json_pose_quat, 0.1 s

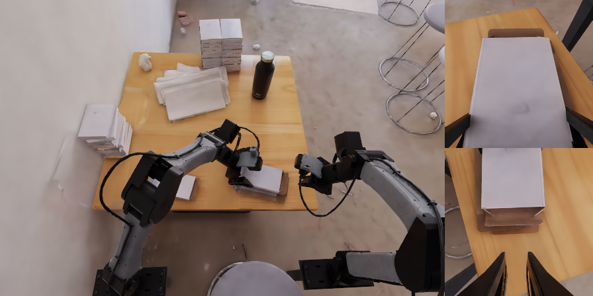R 272 -239 80, 16 49 -86, 94 -33 -1, 23. L 321 -82 37, -24 -73 -64, -95 31 1, 86. Camera -5 48 818, 49 -3 -87, -4 -100 1
{"right": {"position": [0.272, -0.239, 0.080], "rotation": [0.159, -0.786, -0.558, -0.215], "gripper": 0.023}, "left": {"position": [0.321, -0.082, 0.037], "rotation": [0.344, 0.536, -0.731, 0.244], "gripper": 0.086}}

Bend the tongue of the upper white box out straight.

{"right": {"position": [0.273, -0.226, 0.076], "rotation": [0.135, -0.792, -0.568, -0.178], "gripper": 0.022}, "left": {"position": [0.319, -0.080, 0.026], "rotation": [0.345, 0.539, -0.731, 0.239], "gripper": 0.084}}
